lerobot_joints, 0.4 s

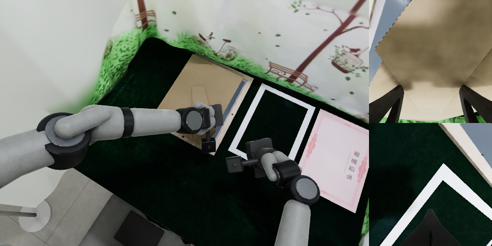R joints -27 47 -25 -83 -36 -36 -61, 510 -240 63, 18 31 -93, 70 63 34, 0. L joints -62 -16 -88 -34 -33 5 -59, 557 -47 49, 32 23 -92, -59 81 0, 63. Camera 237 -164 871, 31 18 -94, 50 -86 0
{"right_j1.pos": -26.9, "right_j2.pos": 47.1, "right_j3.pos": -25.2, "right_j4.pos": -83.2, "right_j5.pos": -36.4, "right_j6.pos": -36.5, "right_j7.pos": -61.4, "right_grip.pos": 0, "left_j1.pos": -61.6, "left_j2.pos": -15.5, "left_j3.pos": -88.0, "left_j4.pos": -34.3, "left_j5.pos": -33.4, "left_j6.pos": 4.9, "left_j7.pos": -59.1, "left_grip.pos": 70}

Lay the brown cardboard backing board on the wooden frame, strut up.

{"right_j1.pos": -26.9, "right_j2.pos": 47.1, "right_j3.pos": -25.2, "right_j4.pos": -83.2, "right_j5.pos": -36.4, "right_j6.pos": -36.5, "right_j7.pos": -61.4, "right_grip.pos": 0, "left_j1.pos": -59.5, "left_j2.pos": -17.9, "left_j3.pos": -86.0, "left_j4.pos": -30.0, "left_j5.pos": -36.2, "left_j6.pos": 3.3, "left_j7.pos": -58.6, "left_grip.pos": 26}
